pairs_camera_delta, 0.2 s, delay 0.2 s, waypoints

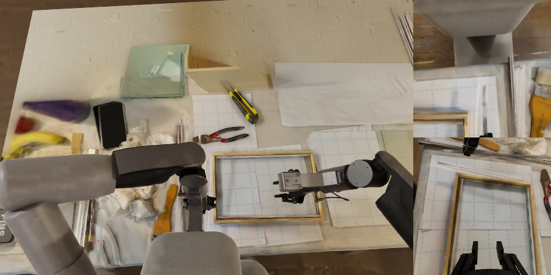R 199 142 960, -58 25 77, -5 -96 27, 28. L -14 207 981, 8 54 84, -100 5 6, 5. Camera 1038, -1 -44 -90

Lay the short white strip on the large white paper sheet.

R: position x=-10 y=-15 z=-11 rotation rx=+6.1 ry=-7.5 rz=+2.3 grip=+1 | L: position x=-16 y=-28 z=+6 rotation rx=+4.9 ry=+4.0 rz=+5.2 grip=-5
